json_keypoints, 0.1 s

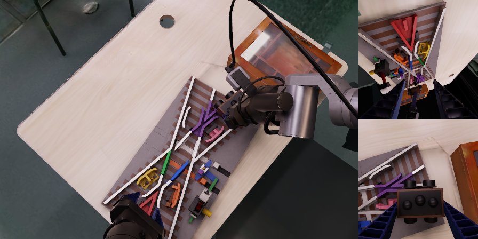R 421 -366 88, 50 11 -86, 21 -98 -1, 80. L 301 -45 151, 43 -33 -84, 88 35 31, 53. Camera 169 -56 1024, 29 -16 -94, -48 -88 0
{"right": {"points": [360.8, -379.1, 190.7, 410.6, -316.8, 88.0, 431.2, -414.7, 87.3]}, "left": {"points": [249.6, -5.8, 252.5, 333.2, -32.4, 162.8, 268.7, -58.0, 140.0]}}

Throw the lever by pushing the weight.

{"right": {"points": [360.5, -379.2, 190.5, 414.6, -336.8, 87.8, 426.8, -394.7, 87.3]}, "left": {"points": [238.6, -34.0, 252.0, 316.1, -61.9, 157.1, 249.3, -90.5, 140.3]}}
